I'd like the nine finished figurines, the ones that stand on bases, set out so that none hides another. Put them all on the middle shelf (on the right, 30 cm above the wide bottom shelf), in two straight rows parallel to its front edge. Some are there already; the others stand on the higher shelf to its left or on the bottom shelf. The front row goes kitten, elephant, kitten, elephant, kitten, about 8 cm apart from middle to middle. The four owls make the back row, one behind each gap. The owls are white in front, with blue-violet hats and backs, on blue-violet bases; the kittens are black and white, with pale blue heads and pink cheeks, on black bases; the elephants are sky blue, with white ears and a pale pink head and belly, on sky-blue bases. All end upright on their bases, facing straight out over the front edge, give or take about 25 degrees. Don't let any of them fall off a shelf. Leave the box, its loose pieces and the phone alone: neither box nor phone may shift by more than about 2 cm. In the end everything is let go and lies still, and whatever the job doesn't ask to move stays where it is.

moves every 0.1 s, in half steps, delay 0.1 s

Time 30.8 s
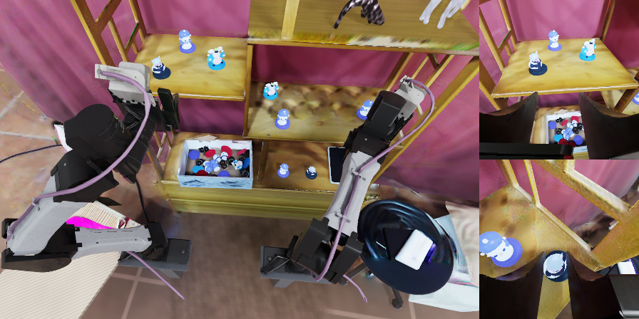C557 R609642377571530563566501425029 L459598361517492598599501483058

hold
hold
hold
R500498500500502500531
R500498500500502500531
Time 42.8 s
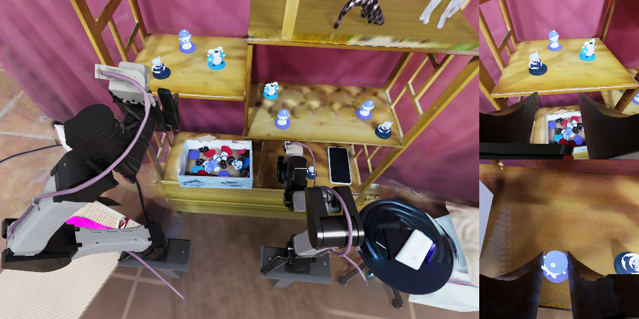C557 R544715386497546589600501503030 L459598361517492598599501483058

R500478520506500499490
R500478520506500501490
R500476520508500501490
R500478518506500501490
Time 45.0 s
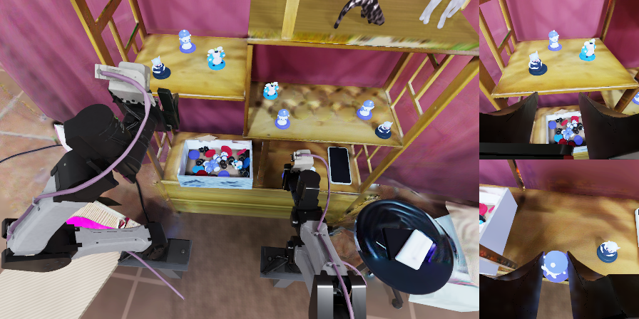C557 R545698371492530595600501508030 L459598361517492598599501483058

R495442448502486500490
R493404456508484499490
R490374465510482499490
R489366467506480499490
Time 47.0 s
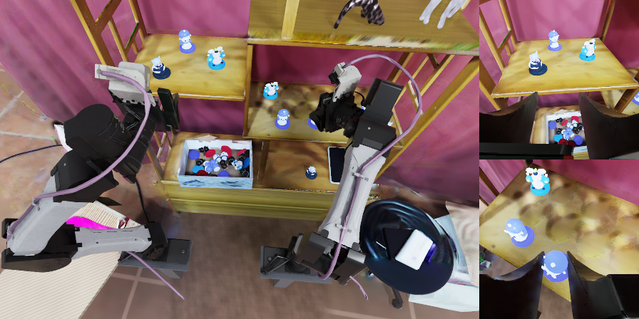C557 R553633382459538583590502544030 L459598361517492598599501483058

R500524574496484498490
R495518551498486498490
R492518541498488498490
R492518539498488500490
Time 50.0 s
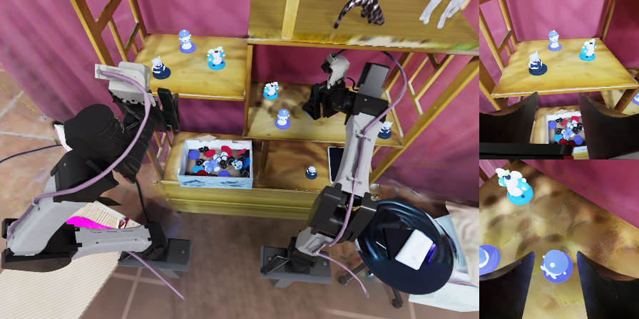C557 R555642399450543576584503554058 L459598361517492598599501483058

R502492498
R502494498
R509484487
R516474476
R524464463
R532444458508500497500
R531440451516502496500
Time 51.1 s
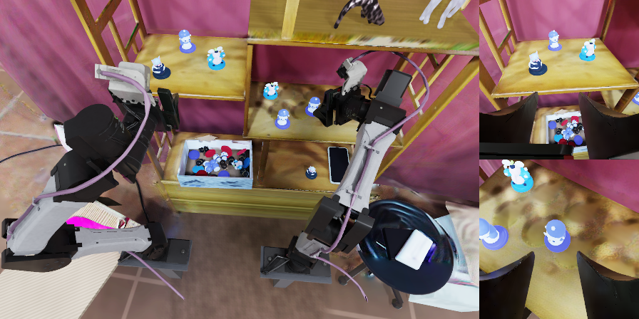C557 R560638388454540579587502549058 L459598361517492598599501483058

R449480435509530507500
R440478442505538508500
R438478446501544508500
R454484461497546508500
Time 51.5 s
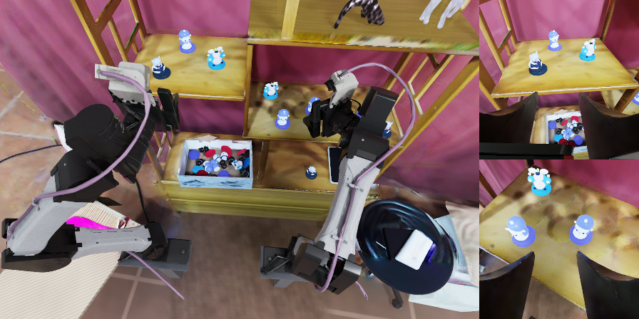C557 R549634377462533586591498541058 L459598361517492598599501483058

R471490473497550508500
R485496488497550506500
R493498495498550504500
R498496504500550504500
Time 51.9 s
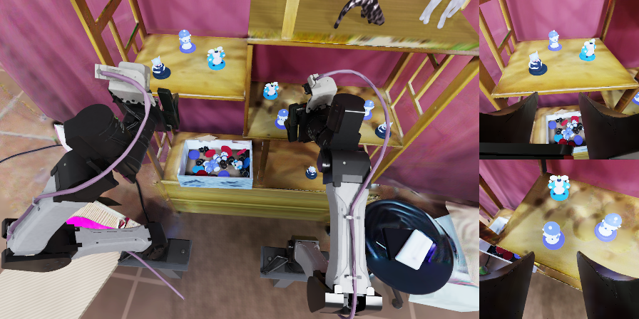C557 R537631372472532590595500530058 L459598361517492598599501483058

R505496510502550502500
R515496510502544502500
R522498516502540500500
R520500518502534500500
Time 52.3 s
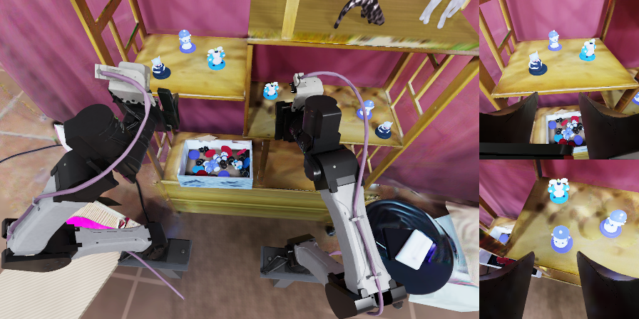C557 R532630372483532593598501517058 L459598361517492598599501483058

R514498519504528500500
R512496515504526500500
R509498513504522500500
R508500515502522500500
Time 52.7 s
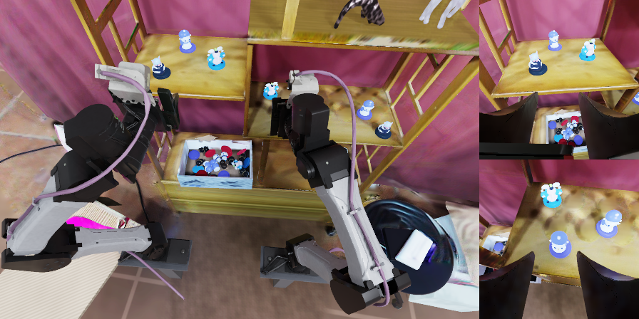C557 R531630375494530595600500506058 L459598361517492598599501483058

R507500513502520500500
R509500509502516500500
R513494505502512500500
R514494501502510500500
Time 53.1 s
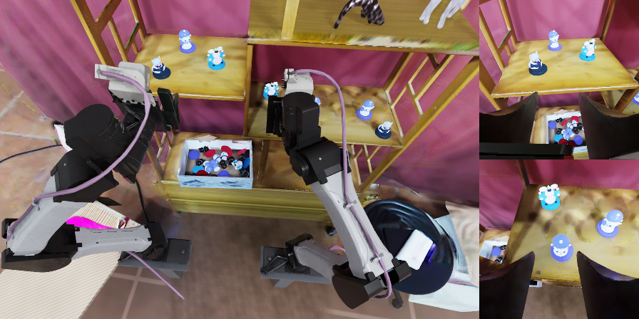C557 R531631377500530595600500500058 L459598361517492598599501483058

R510494501502508500500
R510494501502506500500
R508494501502506500500
R508496501
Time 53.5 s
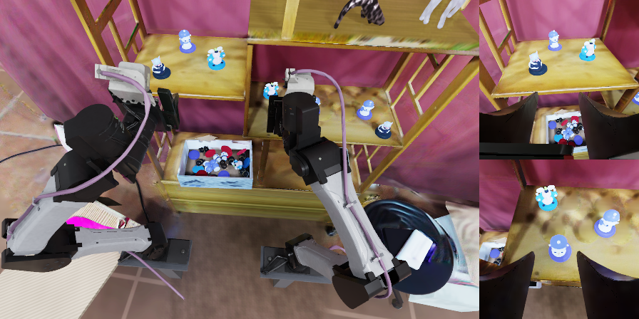C557 R531631377501530595600500498058 L459598361517492598599501483058

R506496501
R502496500
R502496500
hold
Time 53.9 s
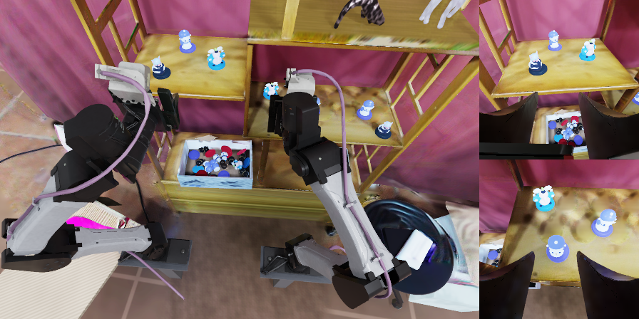C557 R532631377503530595600500497058 L459598361517492598599501483058

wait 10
R500514516
R501528530
R500546534
R500560524487498495500
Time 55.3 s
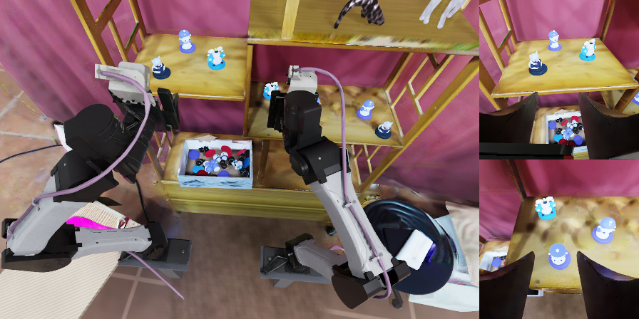C557 R532629380503524597600503496058 L459598361517492598599501483058

R498558520487496493500
R500548520491496495500
R502546520493496495500
R502550518491496495500
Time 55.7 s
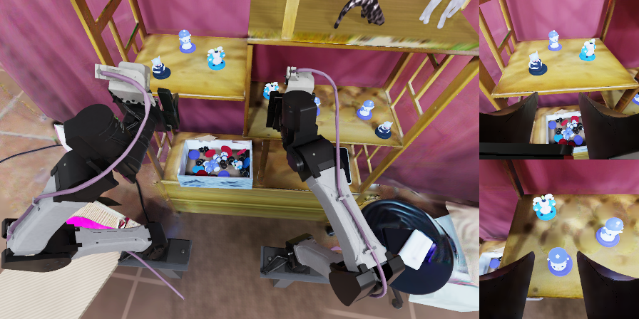C557 R532633383503526597600503496058 L459598361517492598599501483058

R501548514489496495500
R501546514489498495500
R501544514491498495500
R501546514491498495500
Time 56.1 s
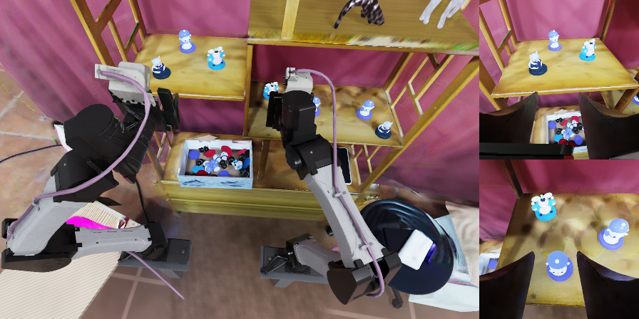C557 R532635386502526597600503497058 L459598361517492598599501483058

R503544510491498493500
R503538506491498493500
R502534502491498495500
R504532502491498495500
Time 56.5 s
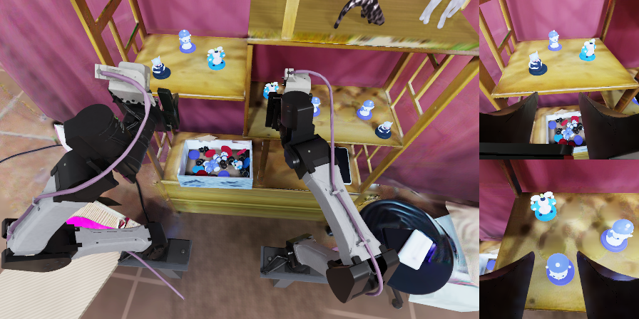C557 R532637387502526596600503497058 L459598361517492598599501483058

R504532502491500495500
R504532502491500495500
R502526502493500495500
R502516502
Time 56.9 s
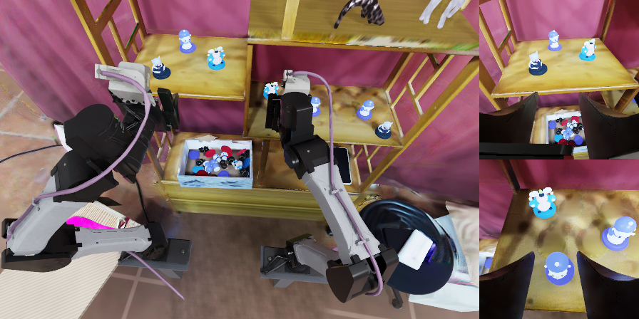C557 R532639387502528596600502497058 L459598361517492598599501483058

R502508500
hold
hold
hold
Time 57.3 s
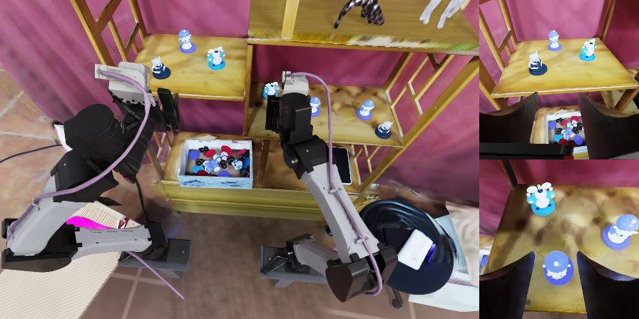C557 R532641387502529596600500498058 L459598361517492598599501483058

hold
R500500500500500500460
R500500500500500502460
R500500500500500502472
R500500498500500500483
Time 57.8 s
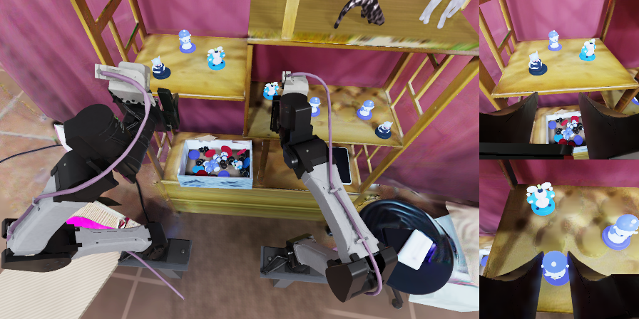C557 R532641387502529596600500498032 L459598361517492598599501483058

R500500498500500500483
R500500500500500500483
R500492498
R500484498
R500476500
R500468500
R500468502
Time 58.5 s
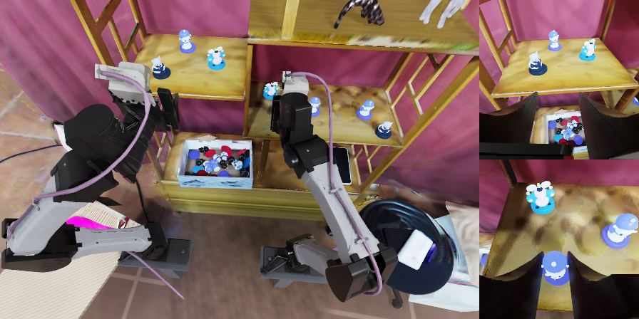C557 R532641387502531595600500498032 L459598361517492598599501483058

R498468502
R498468502506500503490
R498468502506500503490
R498468502506500503490
R498468502506500501490
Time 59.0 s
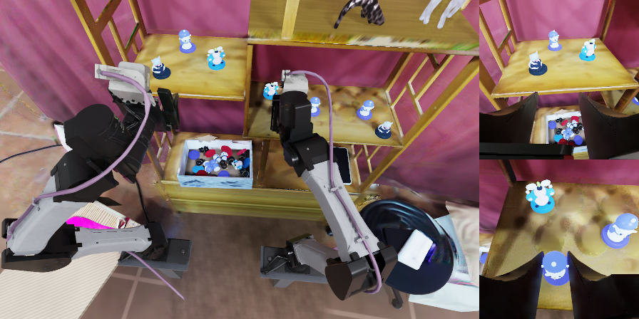C557 R532640387502532595600499498032 L459598361517492598599501483058

R500472502506500501490
R500482502
R500492500
hold
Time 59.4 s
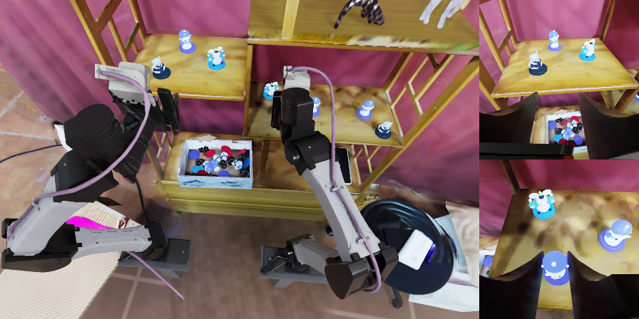C557 R532637387502530595600500498032 L459598361517492598599501483058

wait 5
R514496497
R527490493
R551486485
R564480477
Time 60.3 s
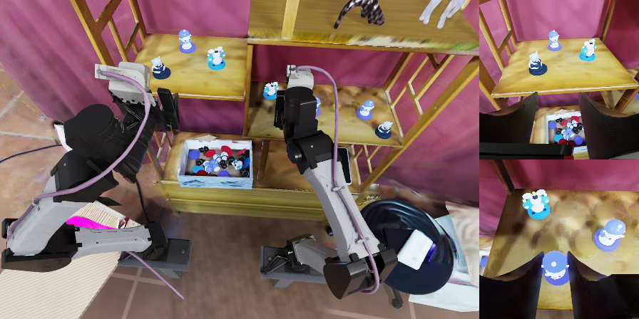C557 R534637387504531595600500496032 L459598361517492598599501483058

R572476472502494502490
R570474473504492502490
R552478478504488502490
R549486485502486502490
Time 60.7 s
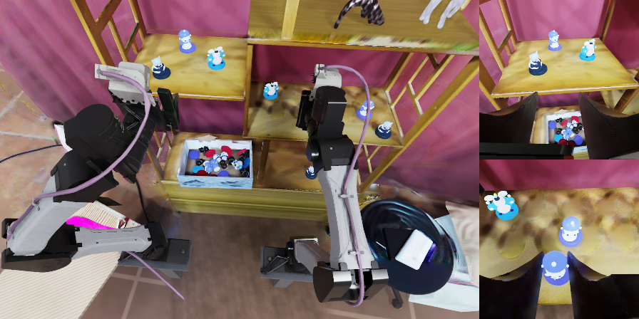C557 R552635384509532594600500490032 L459598361517492598599501483058

R553490490502486500490
R554490494502486500490
R550498513502484500490
R549506531500484500490
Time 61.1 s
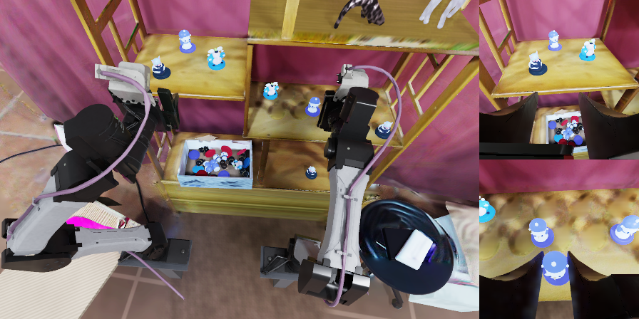C557 R565633383510531595599501489032 L459598361517492598599501483058

R534510533500486500490
R524510542502488500490
R519502544506490499490
R521504546506494499490
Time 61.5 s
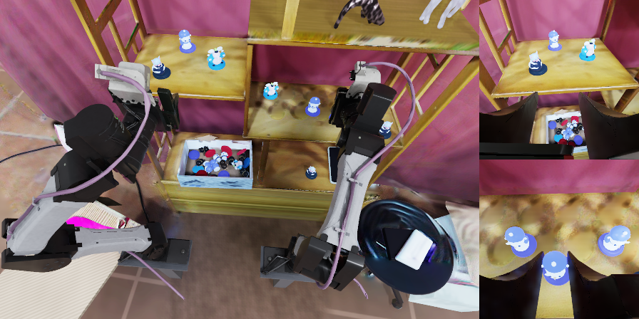C557 R573635389507532595600502492032 L459598361517492598599501483058

R513506529
R506508523
R506504521
R506508523
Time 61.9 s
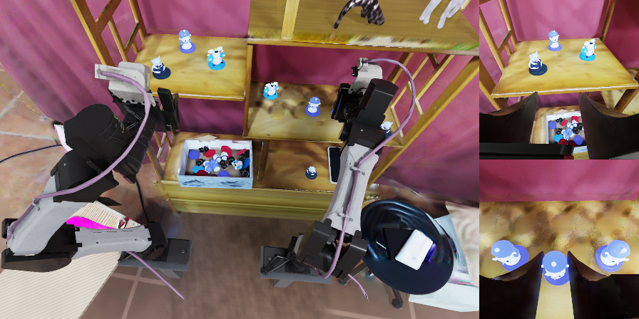C557 R576637394506531595600502493032 L459598361517492598599501483058

R506512521
R504510516
R501512510
R499514508
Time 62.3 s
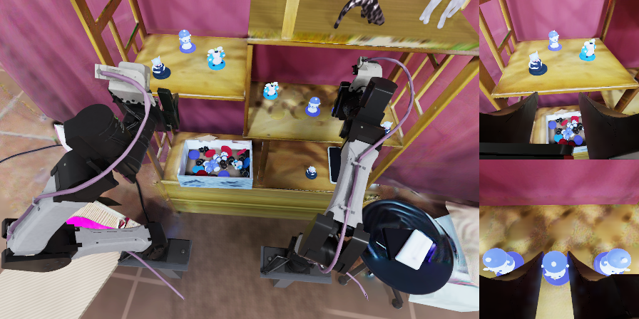C557 R577638397506530595600502493032 L459598361517492598599501483058

R499520508
R499530508
R499536506
R496542504494498503490
